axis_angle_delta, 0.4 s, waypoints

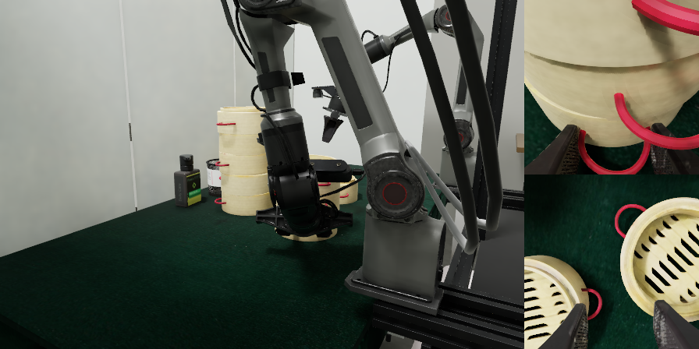R 340 -265 150, 27 16 -95, 34 -94 -6, 41. L 197 156 32, 33 -76 -56, -91 -41 1, 43. Camera -106 773 289, 53 -82 -22, -84 -54 0

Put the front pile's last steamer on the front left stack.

right position: 1.4 -5.7 -1.0; rotation: -0.01 -0.68 -0.73 5.3; gripper: 4.2
left gripper: 0.0
